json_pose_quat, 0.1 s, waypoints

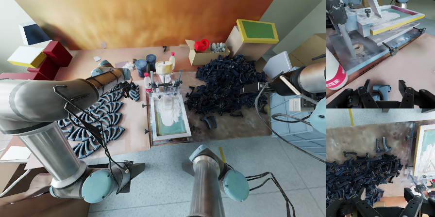R 374 -368 411, 46 1 -89, -1 100 1, 87. L 579 263 71, -37 -58 -73, -85 53 1, 68. Camera 109 30 747, 46 -1 -89, 0 -100 1
{"right": {"position": [0.374, -0.368, 0.411], "rotation": [0.234, -0.005, 0.972, 0.004], "gripper": 0.087}, "left": {"position": [0.579, 0.263, 0.071], "rotation": [0.324, 0.454, -0.812, 0.173], "gripper": 0.068}}

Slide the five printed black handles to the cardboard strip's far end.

{"left": {"position": [0.564, 0.291, 0.145], "rotation": [0.321, 0.454, -0.812, 0.175]}}
